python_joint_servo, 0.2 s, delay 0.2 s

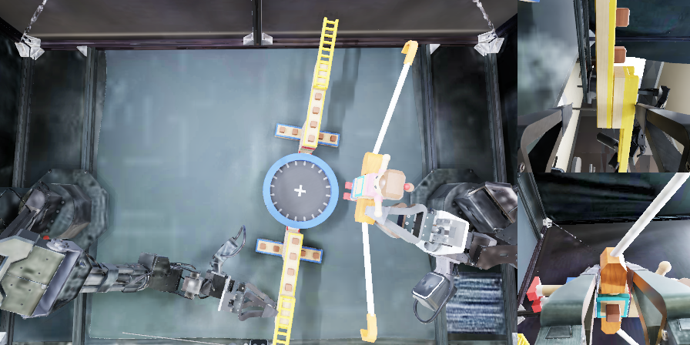R joints 34 -51 60 -103 50 16, -3 -169 335, 24 97 4, -1 -4 100, 21. L joints -26 29 38 -14 -66 -85, -201 -28 104, -25 -97 -3, 0 -3 100, 61. Camera 0 -7 853, 11 1 -99, 0 -100 -1
right.servo_j([0.598, -0.886, 1.053, -1.795, 0.868, 0.279])
right.gripper.move(0.021)
left.servo_j([-0.453, 0.499, 0.671, -0.241, -1.159, -1.490])
left.gripper.move(0.061)

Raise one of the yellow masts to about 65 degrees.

right.servo_j([0.602, -0.848, 1.063, -1.811, 0.878, 0.307])
right.gripper.move(0.000)
left.servo_j([-0.450, 0.488, 0.669, -0.246, -1.170, -1.474])
